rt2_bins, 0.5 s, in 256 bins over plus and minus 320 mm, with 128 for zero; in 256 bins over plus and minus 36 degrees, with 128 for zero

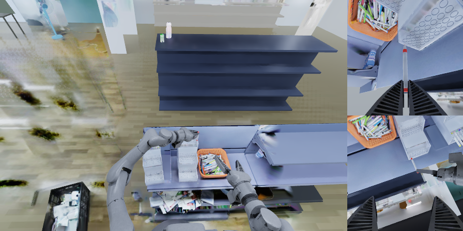R 347 -260 547, 93 3 -36, 10 94 32, 119. L 626 -160 424, 48 -71 -52, 83 56 1, 9. Camera -58 57 1309, 70 -5 -71, -5 -100 2

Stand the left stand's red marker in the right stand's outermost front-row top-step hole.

0 128 128 128 128 128 128 3 128 128 112 129 127 128 246
